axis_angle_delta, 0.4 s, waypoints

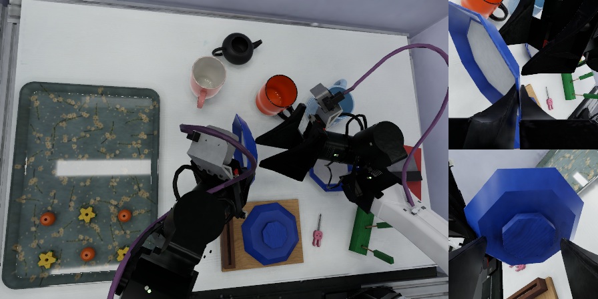R 378 8 193, 18 98 -4, 64 -15 -75, 81. L 335 54 233, 66 -68 -33, -38 -68 62, 3. Camera 300 200 708, 15 -21 -97, -2 -98 21

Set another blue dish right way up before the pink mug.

right position: -3.2 -7.9 -0.9; rotation: -0.88 -0.13 -0.45 14.0; gripper: 8.2
left position: 0.5 -0.4 -2.1; rotation: 1.00 -0.04 -0.05 16.5; gripper: 0.0
